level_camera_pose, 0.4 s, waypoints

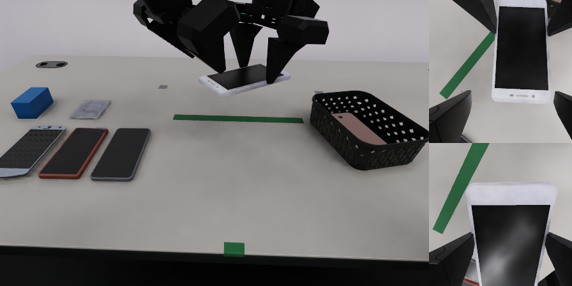R 71 157 423, -12 99 -8, 52 0 -86, 70. L -16 127 386, 44 85 28, 55 0 -84, 78. Camera 302, 0 59 81, 100 -1 0
R518539356488599492552500414070 L496532346544585528555500416078

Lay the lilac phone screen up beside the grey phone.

R518539356488599492552500414059 L499531345545585528552500415080
